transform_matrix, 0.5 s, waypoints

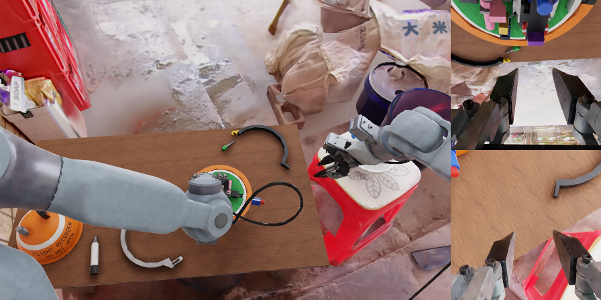R 467 -265 596, 18 39 -90, 88 -48 -3, 39. L 457 43 635, 63 -4 -78, 8 100 0, 33. Camera 103 31 1381, 50 -4 -87, -8 -100 0
right matrix: 0.444 0.877 0.183 0.467 0.786 -0.480 0.389 -0.265 0.429 -0.029 -0.903 0.596; gripper: 0.039
left matrix: -0.776 0.076 0.626 0.457 0.062 0.997 -0.045 0.043 -0.628 0.004 -0.778 0.635; gripper: 0.033

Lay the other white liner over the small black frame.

right matrix: 0.560 0.779 0.282 0.471 0.809 -0.587 0.015 -0.427 0.177 0.220 -0.959 0.592; gripper: 0.040
left gripper: 0.034
